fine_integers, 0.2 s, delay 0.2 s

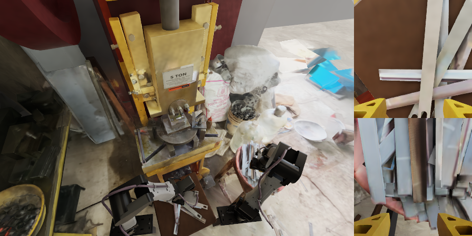R 236 -503 652, 5 -5 -100, -43 -90 2, 38. L 125 3 670, 10 -22 -97, -94 31 -16, 46. Camera -64 29 1603, 64 -4 -77, -9 -100 -3
23583,-50291,65161,30258,-6889,870,3807,12477,274,66960,17837,-25018,3639,4595

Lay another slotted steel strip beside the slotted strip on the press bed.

23582,-50288,65159,30260,-6895,866,3814,11894,442,65146,17304,-25619,2939,4618
